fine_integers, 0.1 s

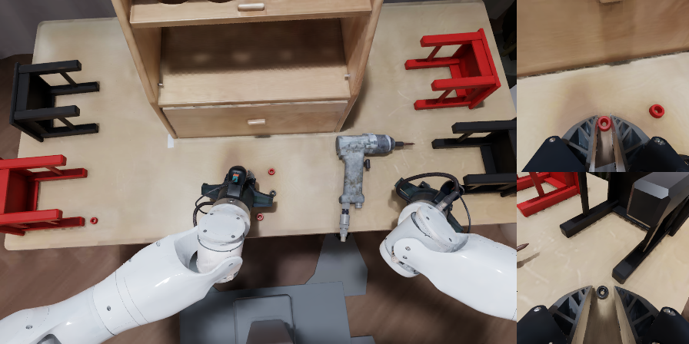R 341 -390 13, 48 -53 -70, -74 -68 0, 24. L 415 25 10, 70 -18 -70, -25 -97 0, 14. Camera 191 2 771, 29 -1 -96, -8 -100 -1
34126,-39015,1320,24159,-10645,10169,2402,41492,2468,1000,27832,-3629,11812,1408

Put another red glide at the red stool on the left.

34120,-38431,2752,24146,-10654,10195,2429,41511,3458,2431,27993,-3062,12022,0
